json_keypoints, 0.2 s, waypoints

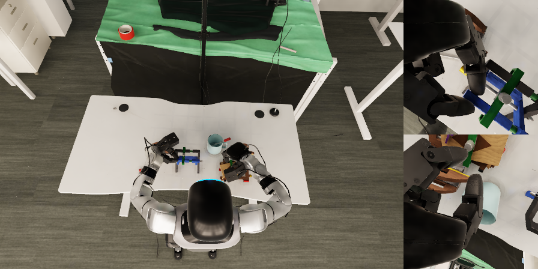R 298 -127 110, -1 2 -100, 66 75 1, 22, tips 3 68 130, 2 99 126, -44 44 62. L 310 129 112, -39 -63 -67, -86 0 51, 13, tips 18 -72 127, 17 -87 130, -33 -36 59. Camera -133 37 1129, 50 -3 -87, -1 -100 2
{"right": {"points": [298.4, -129.7, 230.1, 283.8, -142.8, 109.9, 311.7, -111.1, 110.4], "thumb": [3.5, 67.9, 130.3], "index": [1.8, 98.7, 125.5], "middle": [-43.6, 44.5, 62.1]}, "left": {"points": [357.4, 205.2, 192.1, 296.2, 129.0, 120.5, 324.2, 129.0, 104.1], "thumb": [17.6, -71.6, 127.5], "index": [17.3, -87.2, 129.8], "middle": [-32.8, -36.5, 59.0]}}

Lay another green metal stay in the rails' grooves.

{"right": {"points": [296.5, -139.0, 223.0, 280.4, -154.9, 102.7, 312.7, -119.0, 103.3], "thumb": [3.5, 68.5, 130.2], "index": [2.0, 97.9, 125.3]}, "left": {"points": [357.4, 205.1, 192.1, 301.5, 129.0, 117.4, 318.8, 128.9, 107.3], "thumb": [17.7, -72.3, 127.1], "index": [17.2, -87.5, 130.0]}}
